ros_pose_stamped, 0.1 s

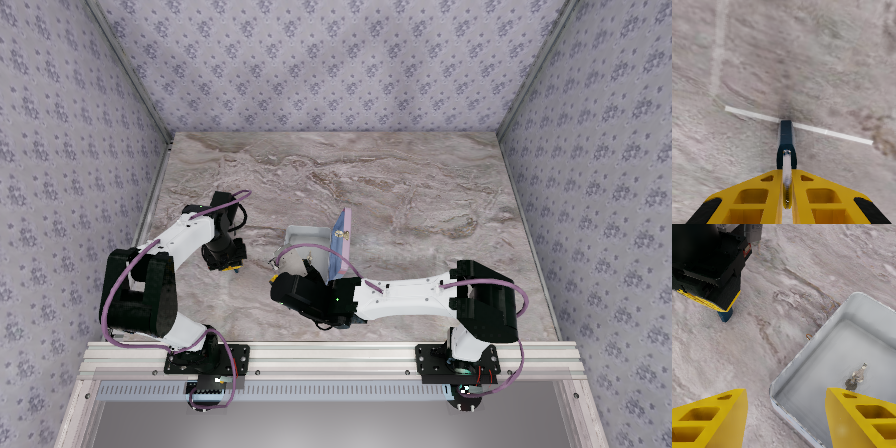R 169 108 146, 65 49 -58, 61 -79 1, 41. L 235 269 42, 0 0 -100, 26 -97 1, 4. Camera -164 -8 945, 50 0 -86, 0 -100 0
right_pose: {position: {x: 0.1686, y: 0.1079, z: 0.1458}, orientation: {x: -0.840, y: -0.288, z: -0.437, w: 0.142}}
right_gripper: {position: 0.0406}
left_pose: {position: {x: 0.2354, y: 0.2691, z: 0.0417}, orientation: {x: 0.991, y: 0.132, z: 0.000, w: 0.003}}
left_gripper: {position: 0.0037}

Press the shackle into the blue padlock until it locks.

right_pose: {position: {x: 0.1686, y: 0.1080, z: 0.1459}, orientation: {x: -0.840, y: -0.288, z: -0.437, w: 0.142}}
right_gripper: {position: 0.0400}
left_pose: {position: {x: 0.2343, y: 0.2691, z: 0.0411}, orientation: {x: 0.991, y: 0.136, z: -0.005, w: 0.002}}
left_gripper: {position: 0.0162}
